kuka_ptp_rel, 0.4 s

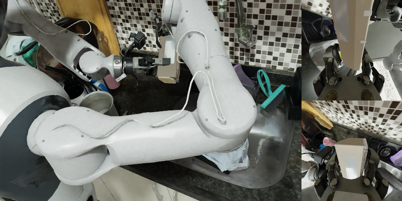R joints 6 -33 19 -100 15 18 58, 526 -151 264, 50 54 -67, 47 -83 -32, 80. L joints 155 79 -144 -105 -73 -11 35, 439 -174 206, 52 -83 -19, -38 -42 82, 62. Camera -140 -598 731, 54 50 -68, 51 -83 -21

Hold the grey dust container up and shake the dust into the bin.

R: PTP_REL {A1 -0.03, A2 0.00, A3 0.02, A4 -0.19, A5 -0.01, A6 0.15, A7 -0.08}
R: GRIP(100.1)
L: PTP_REL {A1 -0.01, A2 -0.08, A3 0.06, A4 -0.02, A5 0.26, A6 -0.23, A7 -0.30}
L: GRIP(21.7)
